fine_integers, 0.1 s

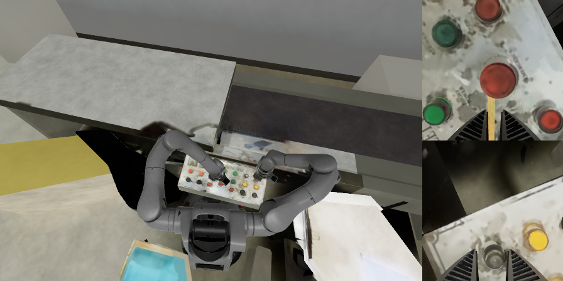R 377 -305 39, 14 -6 -99, -81 56 -15, 36. L 370 -16 34, 21 -1 -98, -75 64 -17, 15. Camera -122 -12 1354, 51 3 -86, 5 -100 -1
37737,-30462,3878,-14130,26873,-1863,3621,36960,-1648,3360,-12453,26758,-1430,1501

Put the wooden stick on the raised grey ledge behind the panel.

37730,-30453,3864,-14132,26859,-1830,3578,37151,-1889,2960,-12396,26768,-1562,1646
